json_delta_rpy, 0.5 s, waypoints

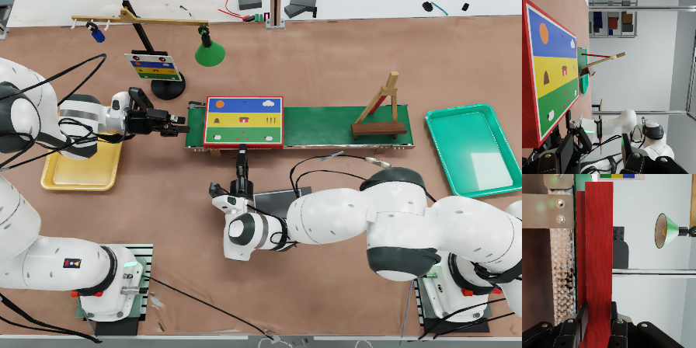R 370 114 102, 100 -3 0, 0 0 100, 28. L 414 288 197, -9 -100 0, 0 0 100, 55. Camera -39 29 1042, 32 3 -95, -1 -100 -3

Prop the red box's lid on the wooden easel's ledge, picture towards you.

{"right": {"position": {"x": -2.6, "y": -5.9, "z": 45.8}, "rotation": {"roll": 0.1, "pitch": 0.0, "yaw": 0.8}, "grip": 0.00}, "left": {"position": {"x": 0.0, "y": 0.1, "z": 0.0}}}
